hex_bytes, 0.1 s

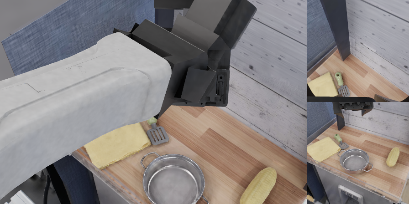R 50 468 388, 8 68 73, 100 -2 -9, 59. Camera 613, 0 78 62, 100 0 0

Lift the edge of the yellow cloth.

79979189C8C97D47664A7
